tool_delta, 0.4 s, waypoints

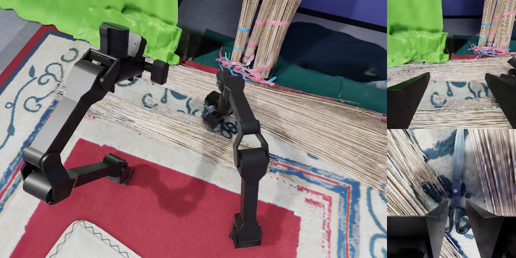R 126 761 339, 0 100 -4, 74 3 67, 27. L -138 493 421, 32 62 71, 92 -2 -40, 86. Camera 795, 0 93 36, 100 0 0

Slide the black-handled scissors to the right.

R502501524500500499499 L500500500500500500500
